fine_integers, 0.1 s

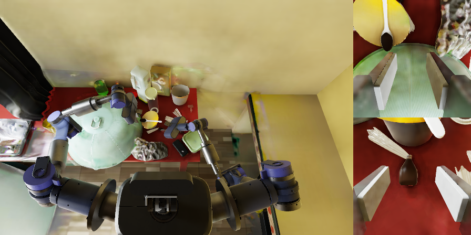R 480 35 57, 32 56 -77, 87 -49 0, 47. L 470 199 213, -2 -14 -99, -100 4 1, 30. Camera -92 -32 1332, 46 -1 -89, 0 -100 1
48035,3542,5695,-23032,-13452,-8399,4737,46974,19934,21316,20945,-21879,1387,3034

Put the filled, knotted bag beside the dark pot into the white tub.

46518,4894,5502,-23019,-13499,-8416,4634,46970,19935,21294,20945,-21879,1385,3034
